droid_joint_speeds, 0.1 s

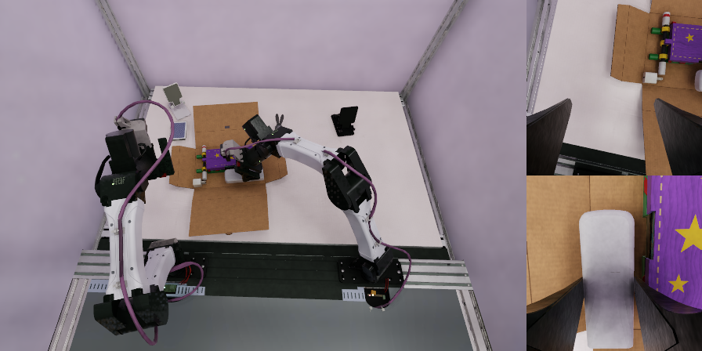R joints 45 129 104 -37 -32 -45, 320 109 51, -9 65 -75, 99 15 1, 49. L joints 13 48 58 -50 1 -1, 235 357 230, 76 17 -63, 22 -98 1, 86. Camera -187 29 930, 49 1 -87, 3 -100 0

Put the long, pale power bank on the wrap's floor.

[0.00, 0.02, -0.09, 0.11, 0.00, 0.00, 0.94, 0.00, 0.00, 0.00, 0.00, 0.00, 0.00, 0.00]
